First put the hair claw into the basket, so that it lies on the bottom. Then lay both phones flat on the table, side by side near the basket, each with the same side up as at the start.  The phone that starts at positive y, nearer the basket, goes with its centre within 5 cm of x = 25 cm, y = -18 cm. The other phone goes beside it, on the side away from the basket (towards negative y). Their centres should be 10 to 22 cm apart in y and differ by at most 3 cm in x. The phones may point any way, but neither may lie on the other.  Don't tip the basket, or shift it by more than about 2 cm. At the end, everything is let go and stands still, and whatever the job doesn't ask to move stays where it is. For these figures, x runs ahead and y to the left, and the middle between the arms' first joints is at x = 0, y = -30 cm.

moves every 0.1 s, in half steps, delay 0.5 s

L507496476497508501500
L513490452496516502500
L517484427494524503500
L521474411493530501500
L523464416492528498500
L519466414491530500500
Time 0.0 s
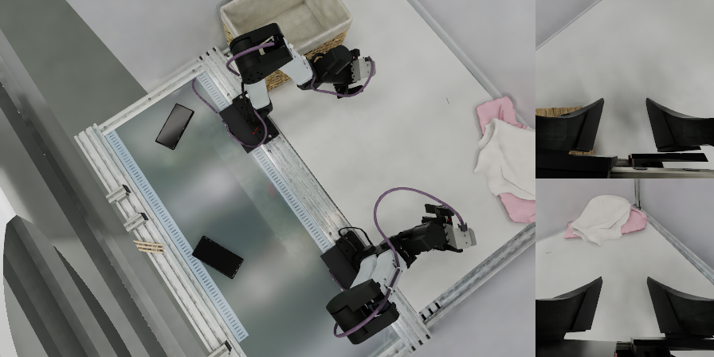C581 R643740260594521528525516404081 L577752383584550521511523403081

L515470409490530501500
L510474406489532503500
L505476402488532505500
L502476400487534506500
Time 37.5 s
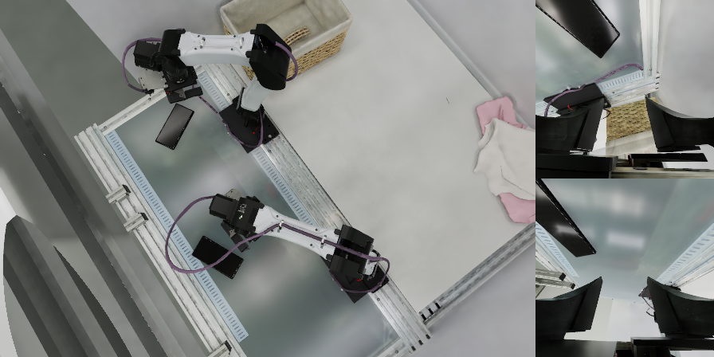C581 R492741248497599489570510571081 L438734370484598513458481589080

R464512475500484500500 L456520445496460500500
R464514475502484501500 L457522443497460501500
R468512479501486503500 L462518446497464501500
R464520475502484501500 L467526444498466499500
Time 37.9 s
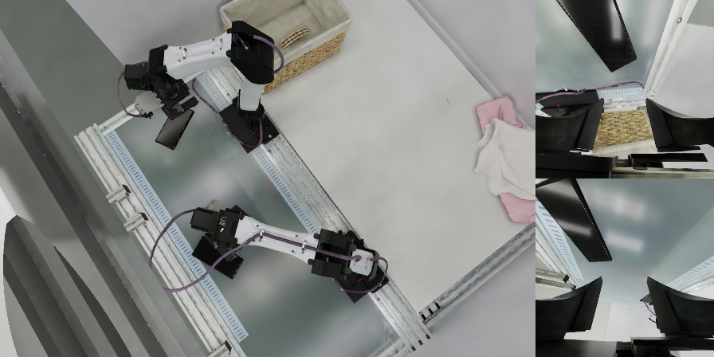C581 R481744242495599489563511577081 L431741361488599510433485572080

R465522476503484502500 L471524454497472501500
R459522479504484505500 L475526456497474501500
R475516483503486502500 L480520466497478501500
R482518487504488500500 L487514479497486501500
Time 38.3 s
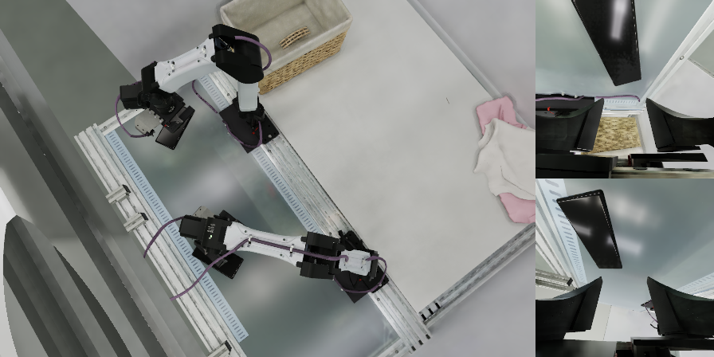C581 R473747239492599489559513580081 L426747353490599509419487558080

R486518492504490500500 L493510489497492501500
R487520495504492500500 L499510493498494499500
R490520494504492500500 L504512493498494496500
R491518492503492499500 L505512491498494496500
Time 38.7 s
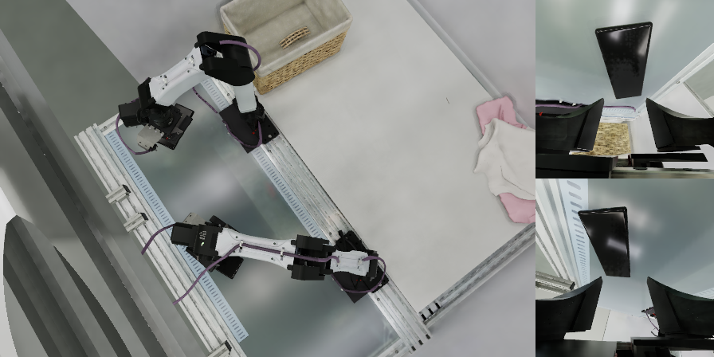C581 R467750236490599489554515583081 L422751347489599508413487547080

R491516492503492499500 L504510493498494496500
R492516493503492499500 L504510493498494496500
R493516492503490499500 L506510494498494496500
R497512494504492498500 L506508494498494496500
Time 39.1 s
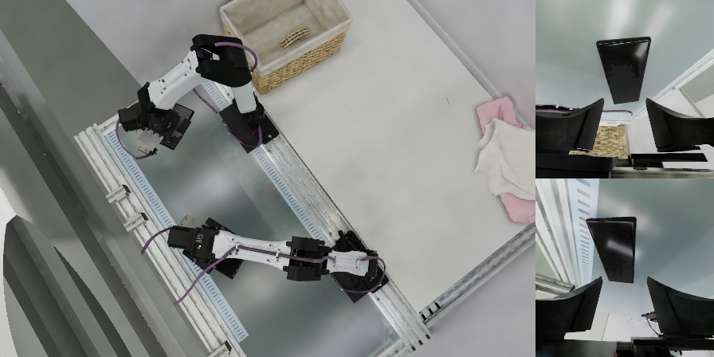C581 R464753236488599490553515584081 L421753346488599508412485545080

R499508493504492498500 L506504494498494496500
R503506495504492498500 L506500494498496496500
R505502496504494498500 L506500494
R506502497503494495500 L505500496
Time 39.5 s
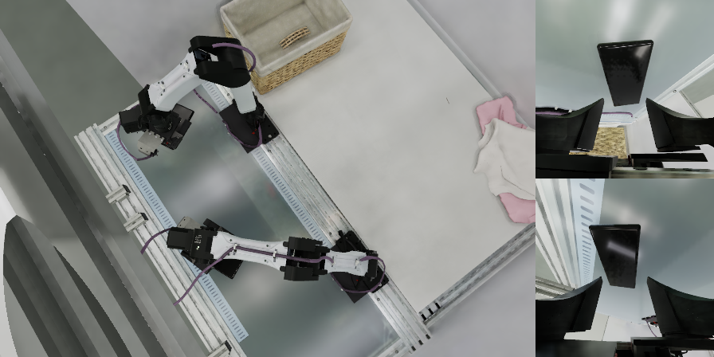C581 R462755235486599490552516584081 L421754345488599508412486545080

R508502498503494495500 L506500497
R509502496503494495500 L506500497
R509502496503494495500 L505500496
R509502496503494495500 L505498496
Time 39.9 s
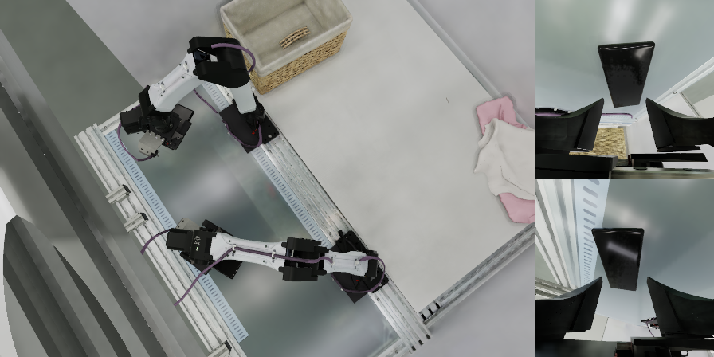C581 R461756235485598490551516584081 L421755345488599508411486544080

R509502496503494495500 L505500496
R509502496503494495500 L505498496
R509502496503494495500 L505498496
R509502496501494494500 L505498496
R509502496501496494500 L505498496
R510502499501498494500 L505498496
R511502501 L505498496
R509502500 L505498496
R507500499 L505498496
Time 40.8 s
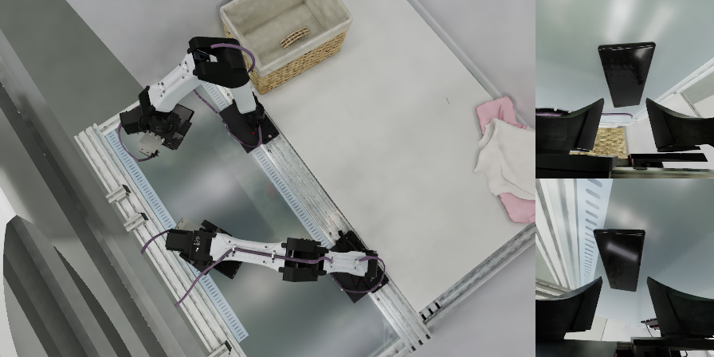C581 R461756235485599491550515585081 L421755345488599508411486544080

R507500499 L505498499
R507502499 L504498498
R507502499 L502498497
R507502499
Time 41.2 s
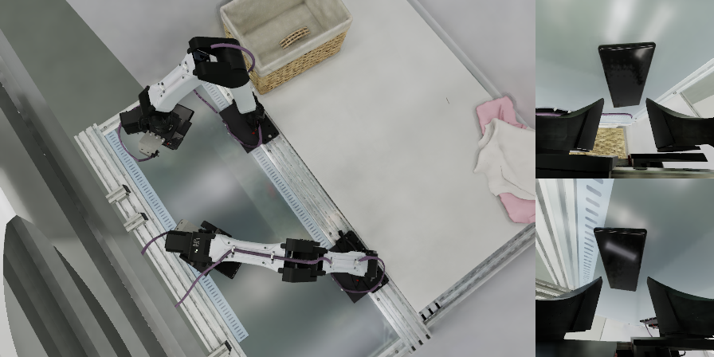C581 R461756235486599492549514586081 L421755345488599508411486543080

R507502499
R507508499499498497500 L500504496
R505514499499496497500 L500510496
R505522499499494497500 L499520497
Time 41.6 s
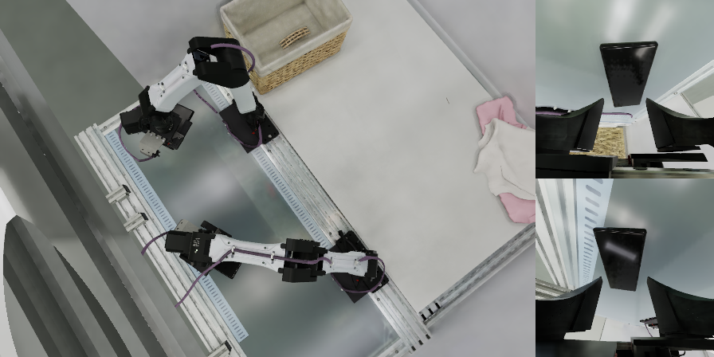C581 R461756235486599492549514586081 L421755345489599508411487543080

R506532497499494497500 L501528498
R506546497 L498536499
R506560497 L500540500
R504552498 L496534500
R499540497 L494526499
R495528493 L487514499
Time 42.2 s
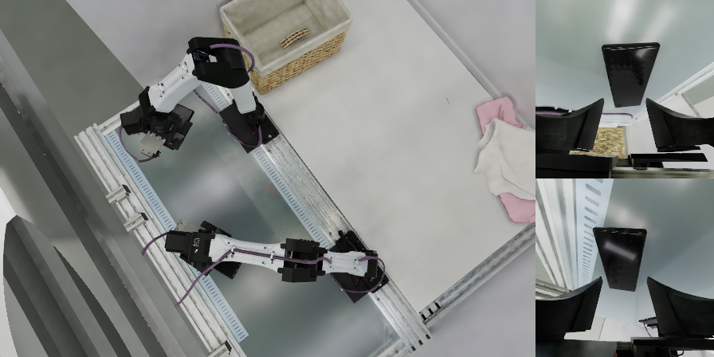C581 R461757235487599492548514587081 L422756345490599508410488543080

R493526489 L485512503
R491526483 L483512506
R487526479 L477510508
R484528475502500497500 L473512510495502497500
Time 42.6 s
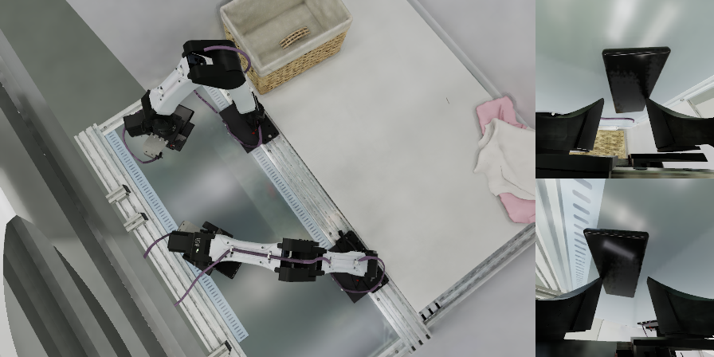C581 R462761234488599491547513587080 L422760345491599508410488542080

R483528474505502496500 L476514509492502493500
R489530475508502493500 L481516510491502488500
R498532480510504490500 L488512509490502485500
R499534486511506488500 L489512507492500486500
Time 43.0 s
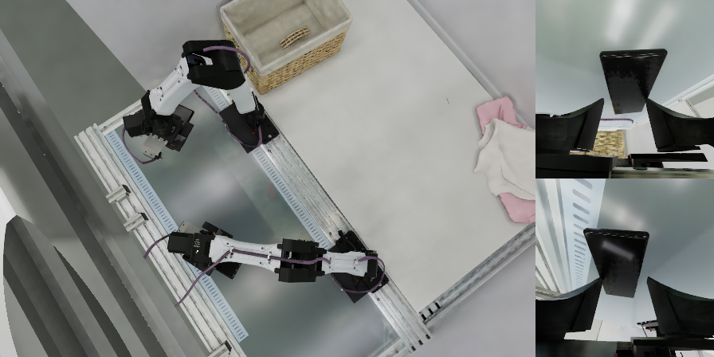C581 R462761234488599493546511588080 L421760345490599508410487542080

R501534487511508488500 L491512508491502488500
R501534489508508491500 L492512507492502491500
R501534489505508491500 L497514505493502492500
R501532489501508494460 L500514504495502493460
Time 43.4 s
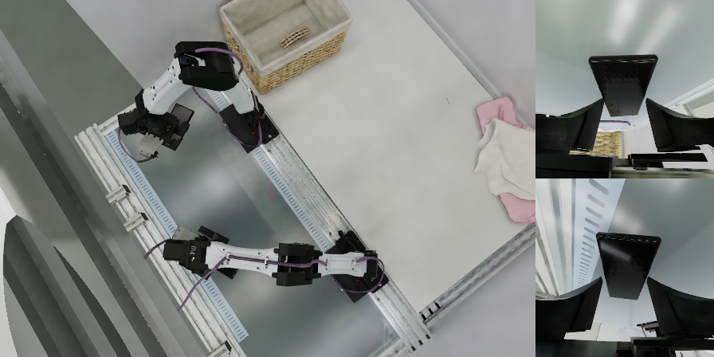C581 R460762232489599499544506590080 L418762346495600505410494542080

R502532488499508495460 L502516504495502493460
R504532489498508496460 L505514503496502495460
R503530490498508496460 L507514504496502495460
R503530490496508495460 L505514503495502497460
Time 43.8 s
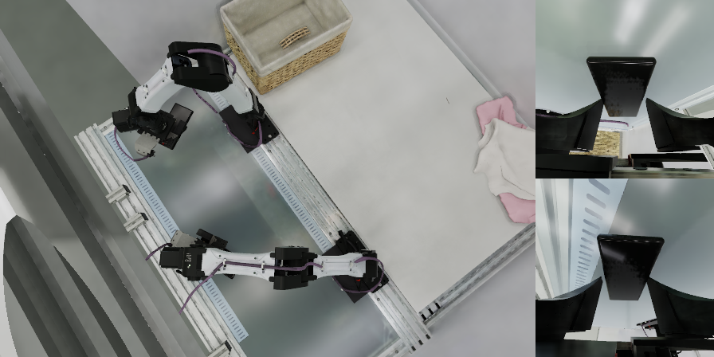C581 R459762232493600505544498590078 L417762346500600503409499542077

R506528490496508495490 L505512503
R506512490495508497490 L507500504497502498490
R506496490495508497490 L507488504
R506490490495508497490 L511472504
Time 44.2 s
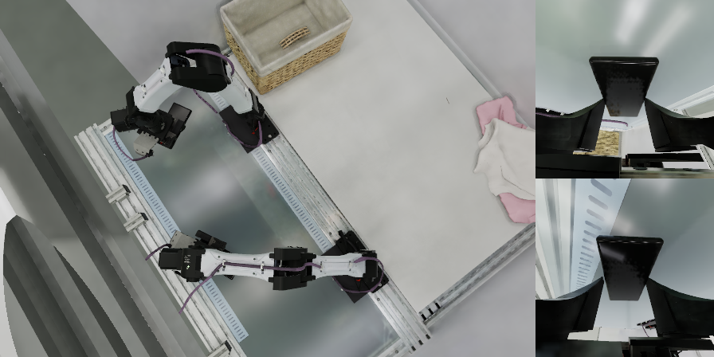C581 R459762231493600505544498590075 L416762346501600503409499542074

R506484490495508497490 L513462505
R506482490494508499490 L513458505
R506480490494506499490 L512452507
R506480490493506501490 L507450508498504508490
R503478490495506501490 L504450509498504508490
R503476490495506501490 L504454509498504508490
R503476490495506501490 L507458508499504506490
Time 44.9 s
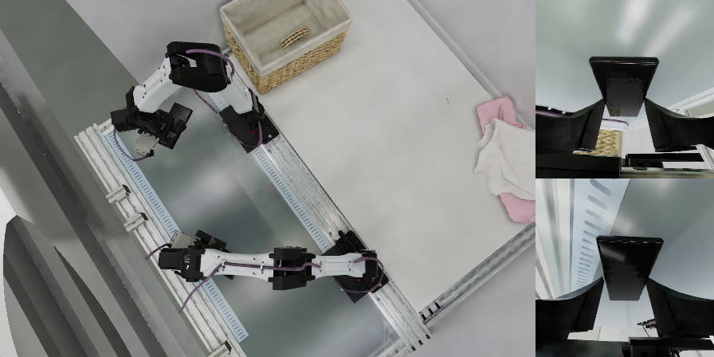C581 R459762231494600505544498590075 L418761346504600502409503542074

R505474491495506501490 L507460508499504506490
R505472491495506501490 L507462508499504506490
R505472491495506501490 L502466508499504506490
R505472491495506501490 L501472507499504506490
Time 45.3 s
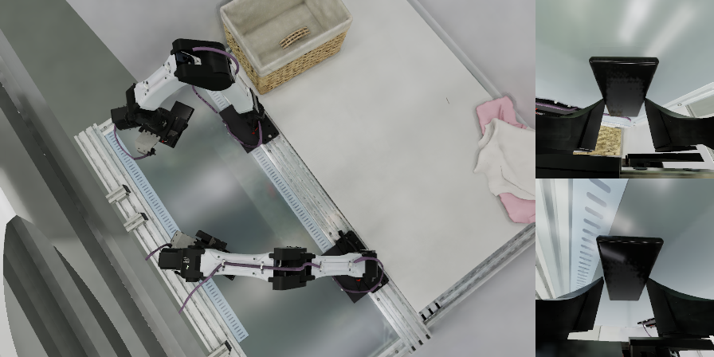C581 R460762231494600505544498590075 L420757346503600502409502542074

R505472491495506501490 L499476506499504506490
R505472491495506501490 L496476507499504506490
R504474493495506501490 L496476507499504506490
R501474494 L496476507499504506490
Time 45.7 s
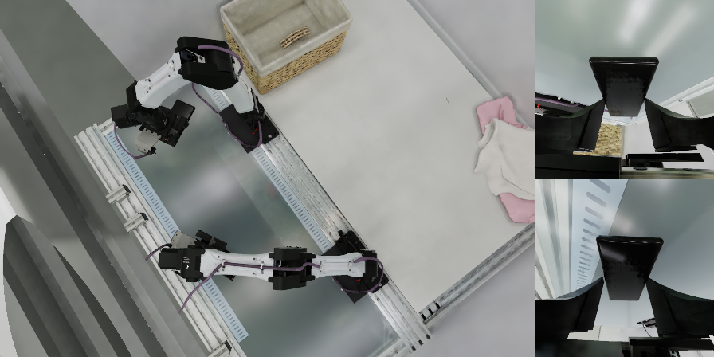C581 R460762231494600505544498590075 L421755346503600502409502542074

R498476496 L496476507498504508490
R494476499 L494478506500504509490
R491478500501500507490 L494478506500504509490
R490478501501500507490 L494478506500504509490
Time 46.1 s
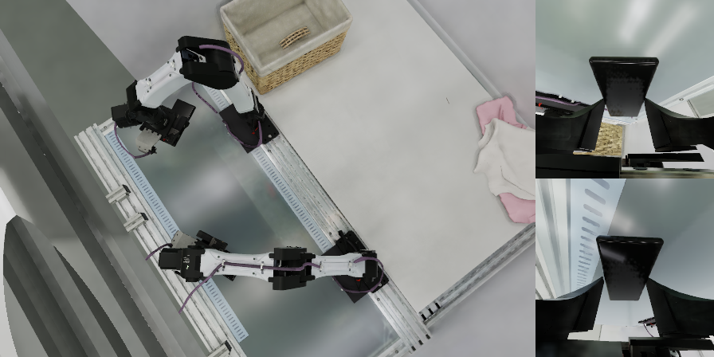C581 R460762231496600504546498589075 L422755346504600502409503542074

R490478501501500507490 L494478506498504508490
R490478501501500507490 L494478506498504508490
R490480501501500507490 L494480506499504506490
R487480502501500507490 L497484505
